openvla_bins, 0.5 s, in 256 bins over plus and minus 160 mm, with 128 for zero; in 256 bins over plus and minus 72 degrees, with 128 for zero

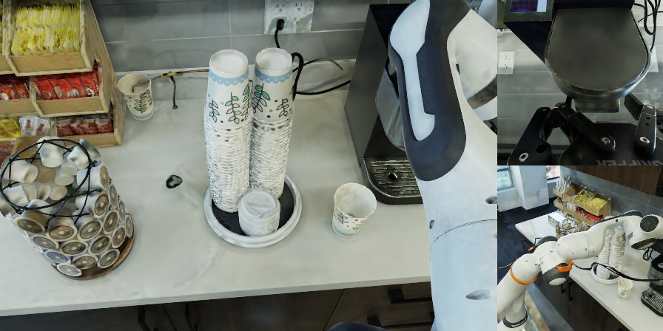R 342 -282 725, 0 -39 92, -100 -1 0, 81. Camera 850, -1 -60 -80

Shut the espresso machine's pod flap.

130 164 117 128 128 128 232
